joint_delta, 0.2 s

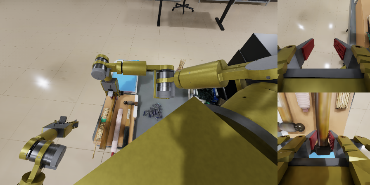R joints -45 100 -149 59 30 -92 94, 532 -170 103, 4 -3 -100, 64 77 0, 30. L joints -95 -97 148 -107 24 86 -15, 510 136 143, 59 -16 -79, -54 -81 -23, 53. Torso joints 295. Base. Head -36 54. Camera 51 -39 824, 47 -34 -82, -58 -81 0

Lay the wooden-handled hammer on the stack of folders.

R497501500495496506500470 L500500500500500500500501 B500500500 E501500
